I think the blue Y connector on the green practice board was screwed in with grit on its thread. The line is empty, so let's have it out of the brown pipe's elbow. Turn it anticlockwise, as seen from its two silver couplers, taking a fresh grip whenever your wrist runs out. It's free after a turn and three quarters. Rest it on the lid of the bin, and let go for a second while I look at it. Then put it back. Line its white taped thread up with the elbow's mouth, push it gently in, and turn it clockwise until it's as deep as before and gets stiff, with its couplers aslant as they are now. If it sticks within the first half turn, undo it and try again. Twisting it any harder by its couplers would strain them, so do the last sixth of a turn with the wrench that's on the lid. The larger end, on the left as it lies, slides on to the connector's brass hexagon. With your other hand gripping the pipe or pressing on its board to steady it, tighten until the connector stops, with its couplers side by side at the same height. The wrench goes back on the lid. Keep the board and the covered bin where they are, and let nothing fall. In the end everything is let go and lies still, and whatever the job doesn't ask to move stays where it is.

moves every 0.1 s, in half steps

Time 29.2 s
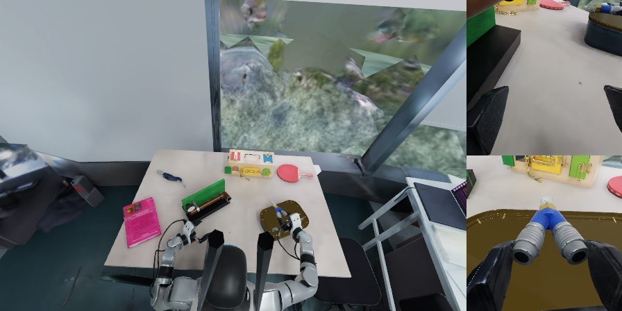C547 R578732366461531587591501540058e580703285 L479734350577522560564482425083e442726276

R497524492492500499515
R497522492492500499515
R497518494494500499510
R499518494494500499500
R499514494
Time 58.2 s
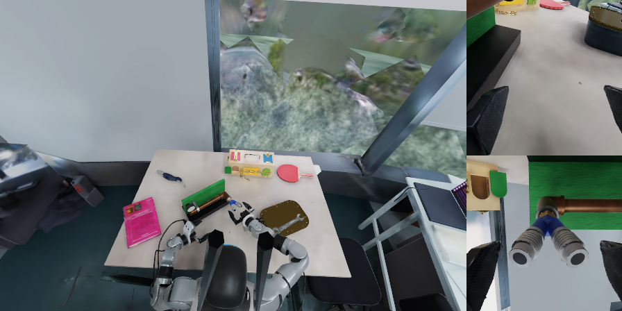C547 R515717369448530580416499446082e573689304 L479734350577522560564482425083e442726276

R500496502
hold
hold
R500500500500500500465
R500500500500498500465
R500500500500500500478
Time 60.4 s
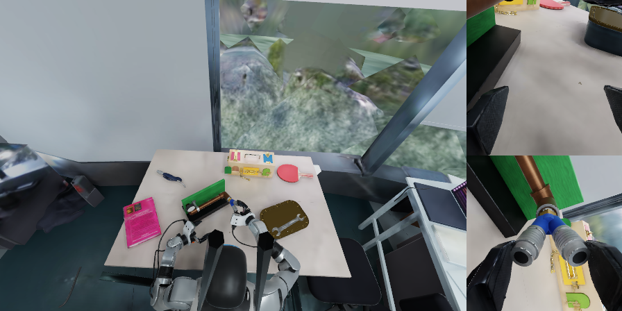C547 R515717370448531579523415548058e569709299 L479734350577522560564482425083e442726276

R500494500
R500496500
R500496500
R500496500
R500496500
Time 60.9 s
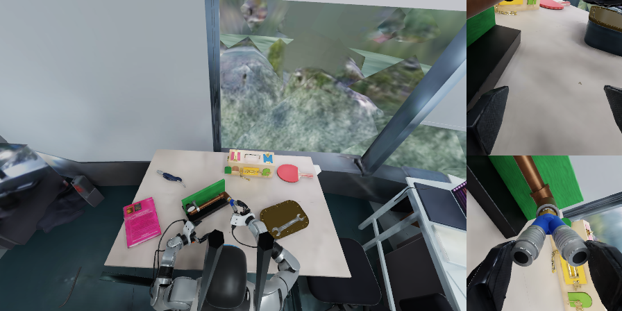C547 R515717370448531580525416548058e569709299 L479734350577522560564482425083e442726276

R500496500
R502496500502500500519
R502496500502500500519
R498502498500498498513
R492506495
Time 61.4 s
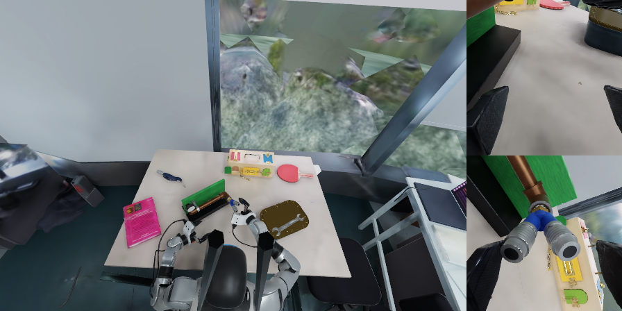C547 R517715371449528581526415546076e569709299 L479734350577522560564482425083e442726276

R492506495
R494506497
R496504498
R503498490
R511496483
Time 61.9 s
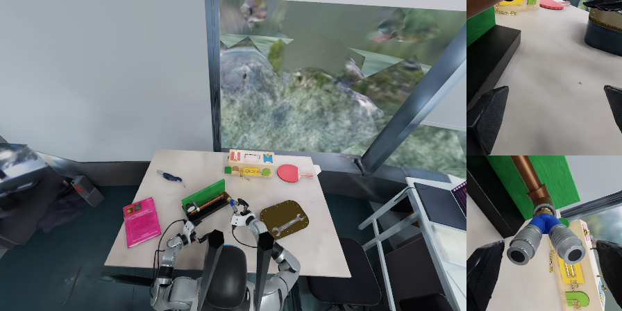C547 R516716369448529580524415547076e570708298 L479734350577522560564482425083e442726276

R528492472494500497500
R543490468489500493500
R573490460472498482500
R597494456457496472500
R613498456447496464471
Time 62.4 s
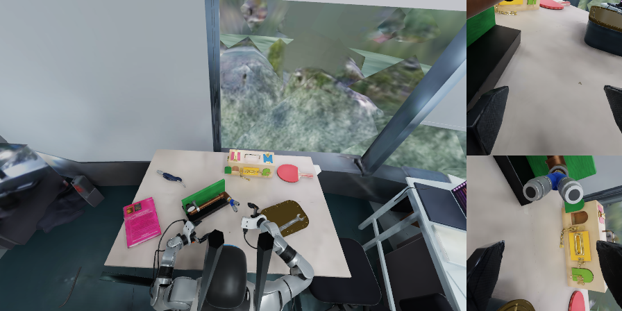C547 R531715361454552572510422562070e578700292 L479734350577522560564482425083e442726276

R613498458443494463471
R619506464440496459483
R625510465438496457500
R631522465436496455500
R639528464434498451500
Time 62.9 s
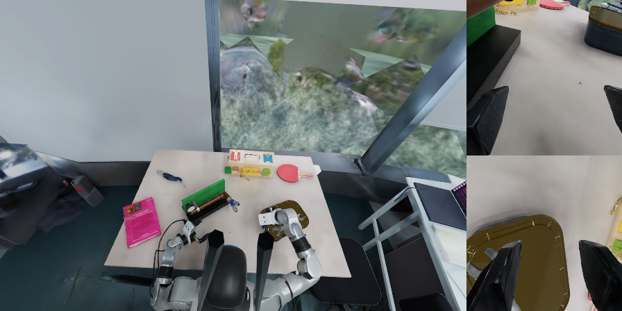C547 R556715354474589538484457589048e580686293 L479734350577522560564482425083e442726276

R628530467440500455500
R614532470446500460500
R586530475461502471500
R564528478472502480500
R531524483481502492500
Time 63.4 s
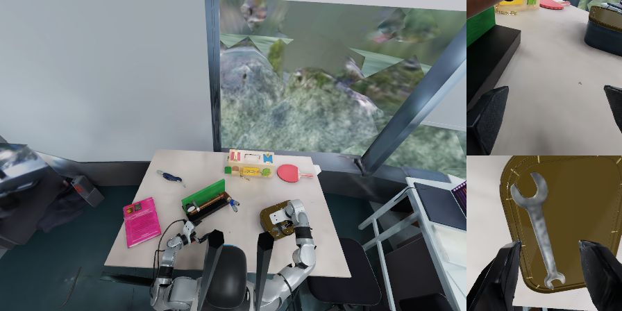C547 R575720350498600509475490596048e576681300 L479734350577522560564482425083e442726276

R513510493492502499500
R506504496
hold
hold
hold
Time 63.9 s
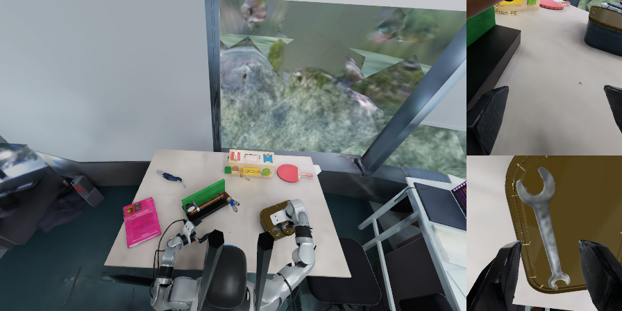C547 R576721349499600507475493597048e575681301 L479734350577522560564482425083e442726276

hold
hold
hold
hold
hold
R504518502496502500491
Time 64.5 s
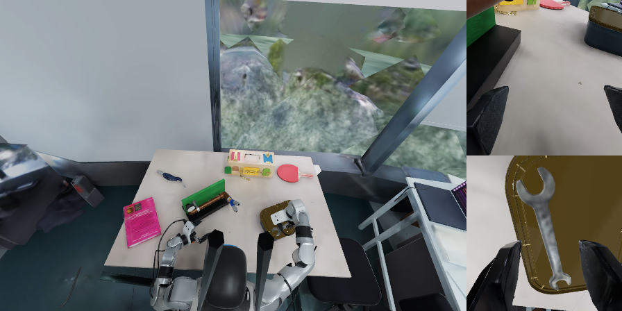C547 R576721349498600507477493597046e575681301 L479734350577522560564482425083e442726276

R506536503494502503491
R510558505492502503495
R512568503490502503500
R514560501492502501500
R514548499494504499500
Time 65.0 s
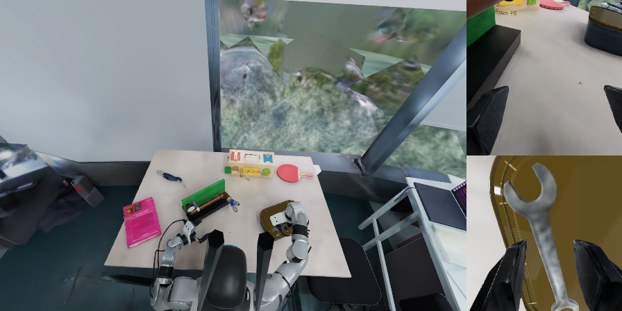C547 R577732350494600502478496598039e571686305 L479734350577522560564482425083e442726276

R512532497
R506524496
R506516496
R502514496
R504508498
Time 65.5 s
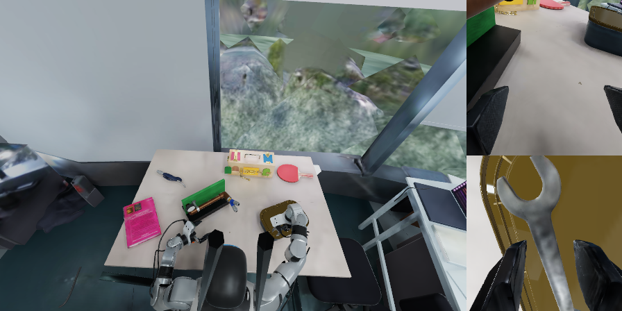C547 R578736350494600502479497598039e570688306 L479734350577522560564482425083e442726276

R502506496e498492502
R504506496e498492502
R498504498
R500506496
R500502498
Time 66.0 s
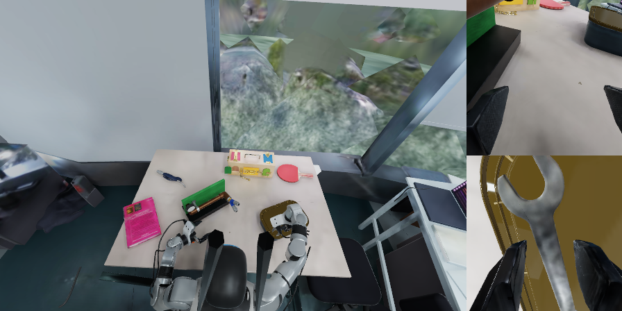C547 R578736350496600501479498598039e570687306 L479734350577522560564482425083e442726276

hold
hold
R500504498
R500504498
R500504498500500500473
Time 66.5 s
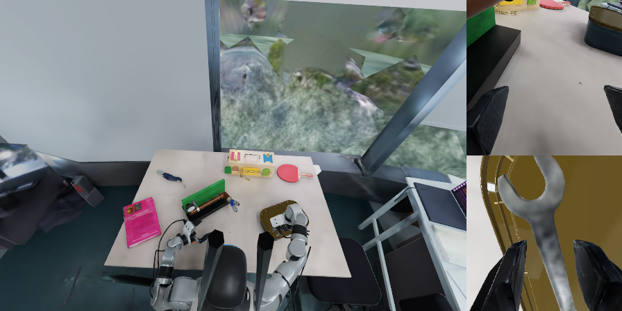C547 R578736350496600501479498598033e570687306 L479734350577522560564482425083e442726276

R502504498500500500473
R498504502500500502485
R498504502500500502492
R498504502500500502491
R496504502500500500491
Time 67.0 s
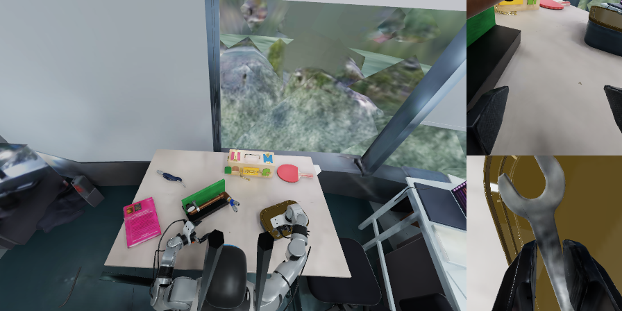C547 R578736350495600501478498598021e570687306 L479734350577522560564482425083e442726276

R496504502
R496504502
R498504500
R498504500
R498504500
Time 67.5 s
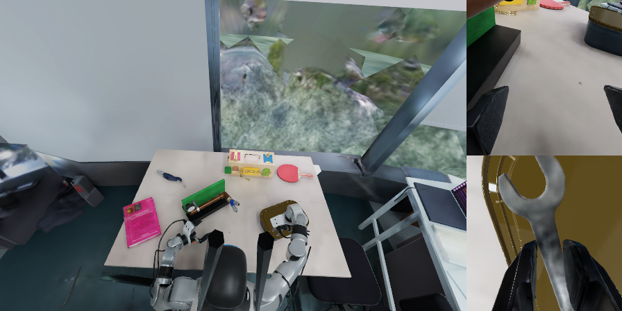C547 R578736350496600501479498598021e570687306 L479734350577522560564482425083e442726276

R500504500
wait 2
R498504500
R498500500
R498496500
R494496499500514500490
R490496497500530500490
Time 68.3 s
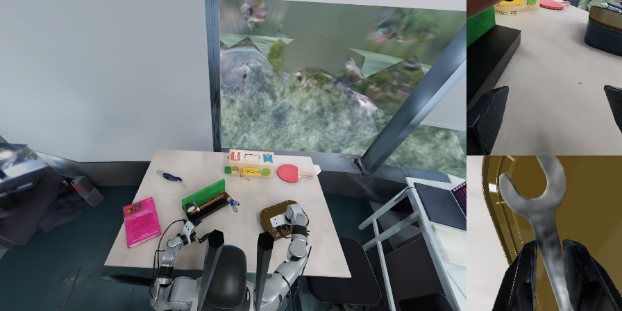C547 R578736349496600501483499599021e571686305 L479734350577522560564482425083e442726276

R484496497500540502490
R480496500500542502490
R486496501502528502514
R492496503502514502515
R496496504502504502510
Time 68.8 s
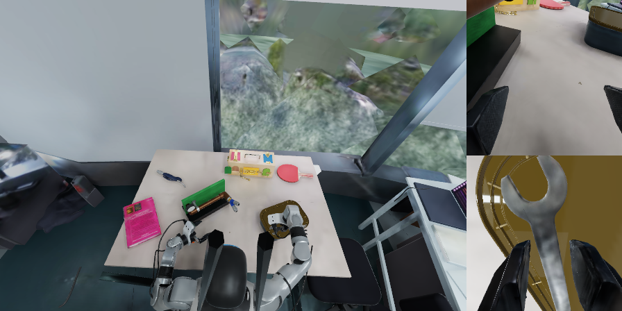C547 R576736349496600502504498600033e574685302 L479734350577522560564482425083e442726276

R500496502
R498496502
R498496502
R498496502
R500496502500484502500
R502496502498468502500
R506498501498460502500
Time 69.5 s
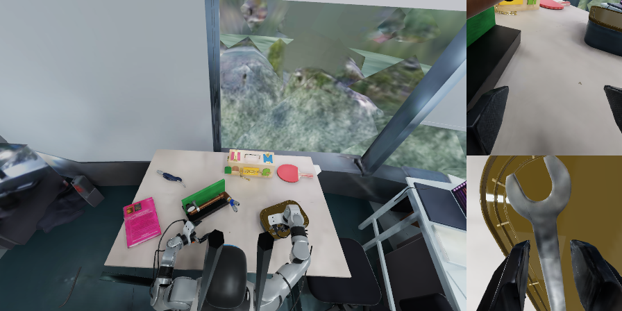C547 R575736349494600500494500600033e573686303 L479734350577522560564482425083e442726276

R508498503498462502500
R508498501500476500500
R508498499502488498500
R506500499
R506500499
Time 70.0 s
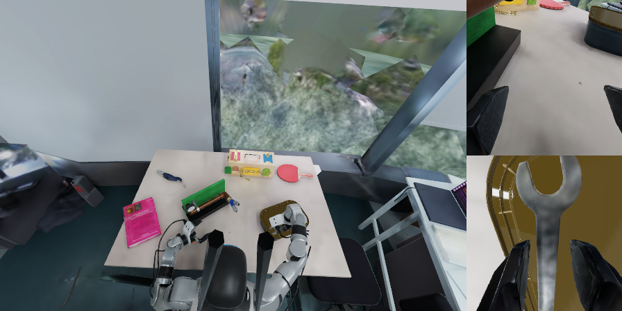C547 R576736349493600499481500598033e571687305 L479734350577522560564482425083e442726276

hold
hold
R502502498
R502504498
R502502498498500500478
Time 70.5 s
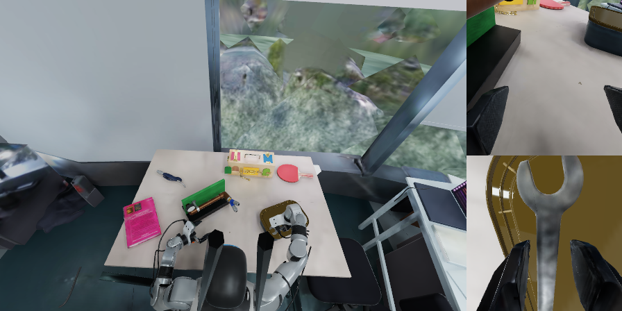C547 R576736349494600499480499598029e571687305 L479734350577522560564482425083e442726276

R504502498498502500478
R502502500500502500488
R500502500500500500494
R500502500500500500494
R500502500500500500494
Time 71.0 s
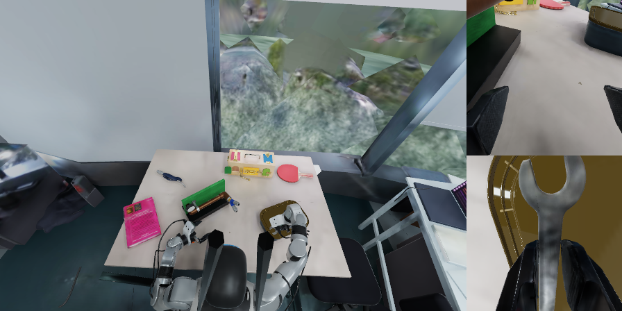C547 R577736349494600499480500598018e571686305 L479734350577522560564482425083e441726277

R496484498502498500482 L500496502503498510482
R494468499 L501492506508494521482
R477436512516486499490 L501486508514490541490
R462410527532478499490 L501484512517486553500
R438398547550462498490 L501480514519484561500
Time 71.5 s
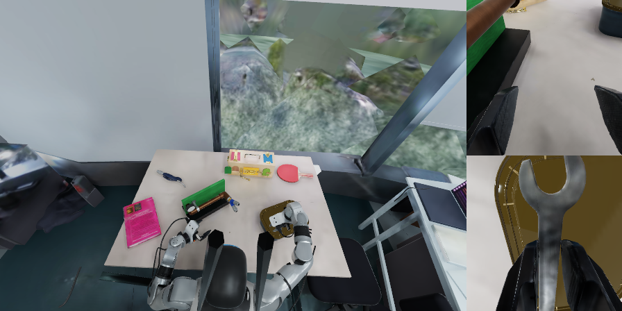C547 R574726351496599510472490595018e574681302 L480731351567533567570503428066e439723278

R421398563560452497490 L499480516521484562500
R410402574568446494490e503464488 L495480516521484562500
R406404576572444494490e497472494 L494482519521482562500
R402414575571442490490 L490484521521482562500
R400424575571440490490 L486486523519482563500
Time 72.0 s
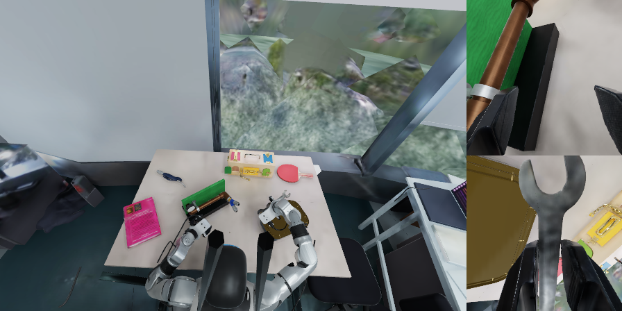C547 R555709366487585552437453562018e574676300 L480726356540546579565547440066e437718288

R390420578573438490490 L482490526519480563500
R388420576573438488490 L480492528519478563500
R386428572573438484490 L477494534519478563500
R386432570573440482490 L471494541520478565500
R383446562572440476490 L467500557519478563500
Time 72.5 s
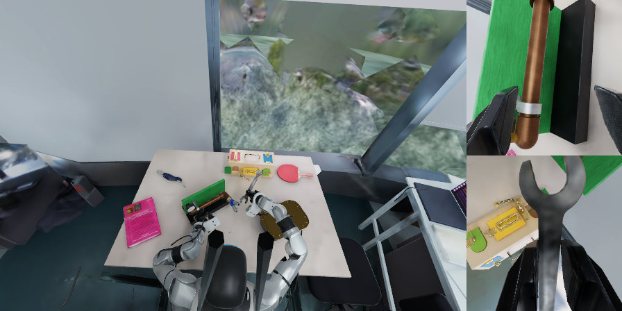C547 R528699381461554574417445496018e567677308 L479723363510544589540580456066e441711304

R382458554572440470490 L464504569519478563500
R403480534561452465490 L470510569516482545500
R423490519553464465490 L475510562513488529500
R452494504540478473490 L484506548509492513500
R464494497528486480490 L491494541509496507500
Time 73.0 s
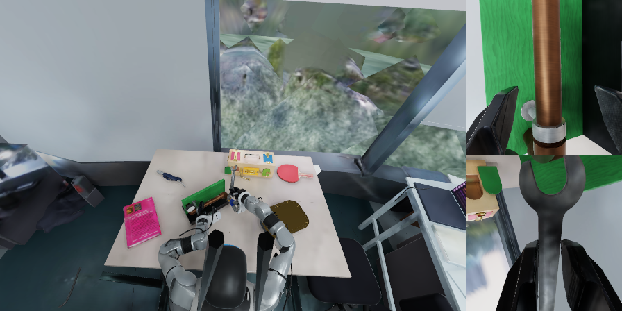C547 R510701386447539575415472455018e559679314 L474727374492539592521591463066e445707311

R480490498517494490490 L496488526508498503500
R490482503512498497490 L495484516508498501500
R496476504508500501490 L497482510508498501500
R496476504506502503490 L497482510508498499500
R496476504506502503490 L497482510508498499500
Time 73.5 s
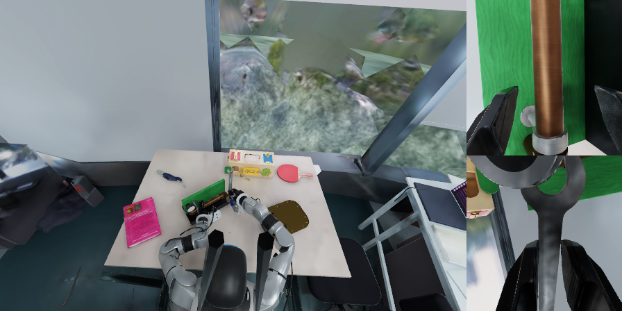C547 R508703385447539575415479451018e559679314 L474728376491538592520591464066e446707311

R496474504506502503490 L497482510508498499500
R496476504506500503490 L497484508506498501500
R496480502504500504490 L498488504
R498486502 L500494502
R500494502
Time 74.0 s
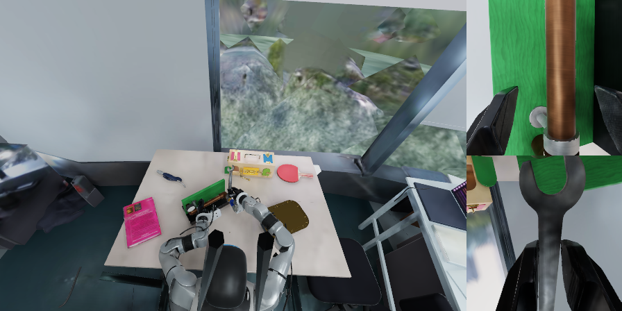C547 R507700385447537576416479451018e558679314 L473726377490535593520592467066e446707312

hold
hold
hold
hold
R500508500502500498490 L500500500500500500460
R500518500502500496490 L500500500500500500460
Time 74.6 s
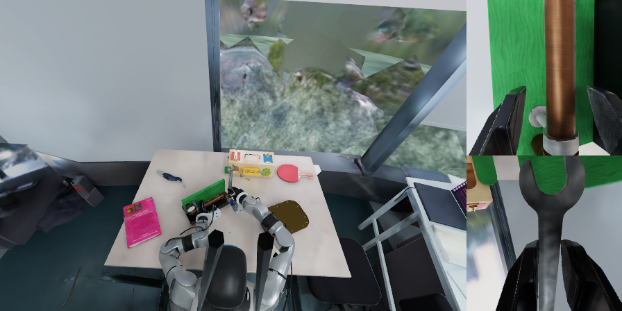C547 R507699386447536577416480451018e559679314 L473726377490535593520592467043e446707312

R502528498 L500498500500500500460
R506536496 L500498500500500500467
R506530496 L500498500500500500478
R508522495 L500498500500500500478
R510522497 L500498500500500500478
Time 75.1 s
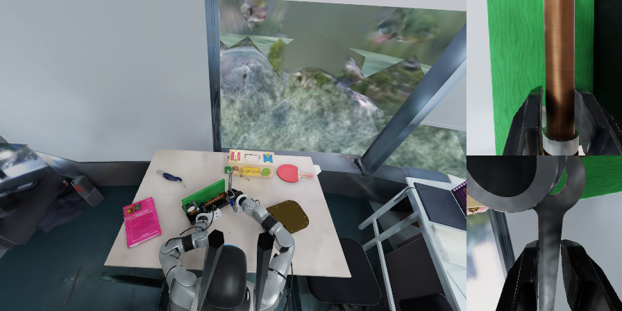C547 R507703385446536576416480450018e559681314 L473726377490536593520592467023e446707312

R508526495
R508526497
R508524497
R508520497
R506516497
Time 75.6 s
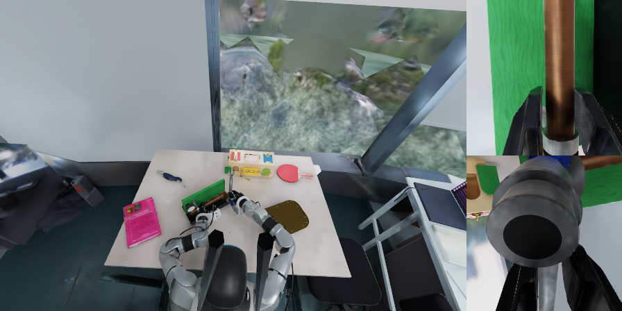C547 R508706385447536577415480450018e560683313 L473726377490536593520592467023e446707312

R506512497
R506512497
R506512497
R506512499
R504508500
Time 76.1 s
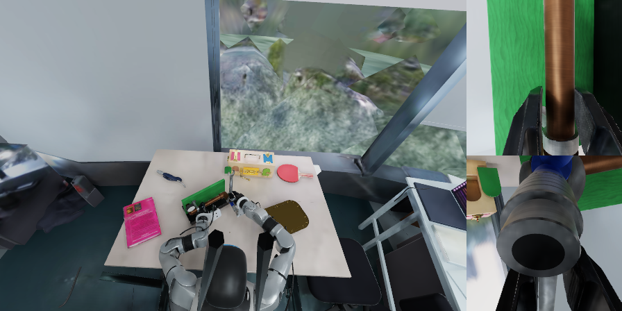C547 R508707384447536577415481450018e560683313 L473726377490536593520592467023e446707312

R502504500
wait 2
R508504503491504513490
R515506507482510526490
R521508510475514536490
R521508508473514538490
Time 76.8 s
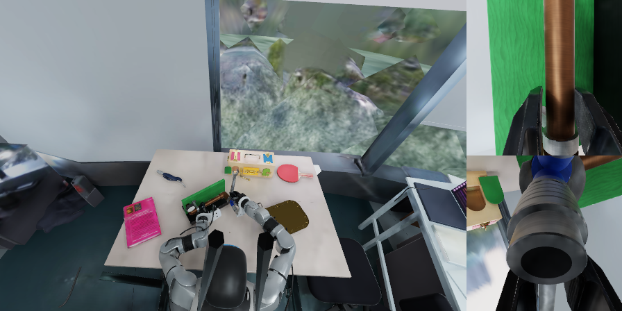C547 R510708385446535576417465457018e561685313 L473726377490536593520592467023e446707312

R519510508473514540490
R519512506471514541490
R519514506471514541490
R516514505471514541490
R516516503471514541490
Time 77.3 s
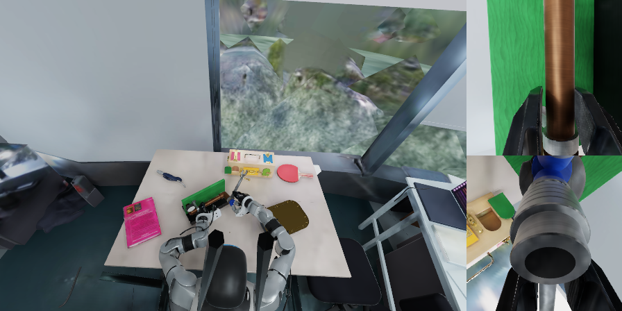C547 R514710387444534576427436475018e561689312 L473726377490536593520592467023e446707312

R514518503471514541490
R514518501471514541490
R512518501472514543490
R510520499472514543490
R510520497472514543490
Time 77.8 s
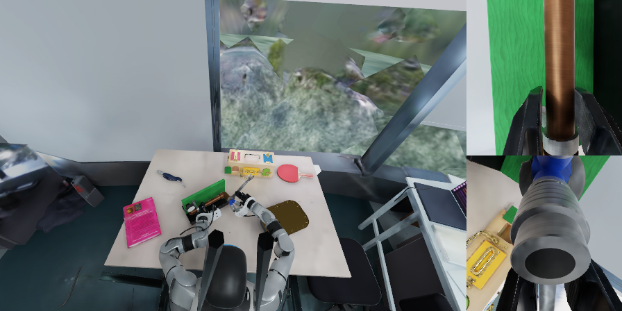C547 R517714388443532576447415496018e562693312 L473726377490536593520592467023e446707312

R506518496473512538490
R504518496475510536490
R502514496480508530490
R501514494480508530490
R501514494481508532490
